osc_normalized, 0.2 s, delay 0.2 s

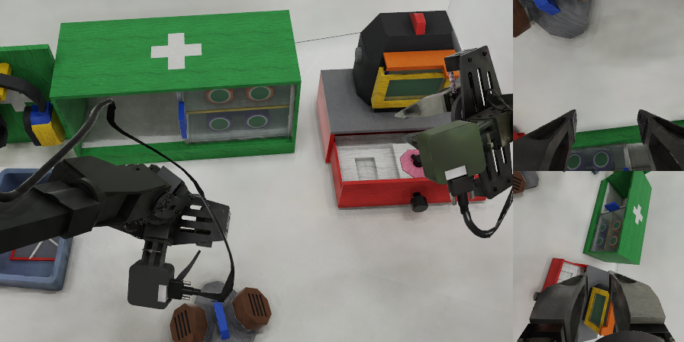R 283 -146 317, 53 51 -68, 68 23 70, 22. L 264 135 134, 27 -9 -96, 25 97 -2, 52. Camera -104 59 826, 55 -4 -83, -7 -100 0

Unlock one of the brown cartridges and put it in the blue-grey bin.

[0.000, 0.000, 0.000, 0.000, 0.000, 0.000, 0.38, -0.135, -0.212, -0.069, 0.397, 0.221, -0.122, -0.86]
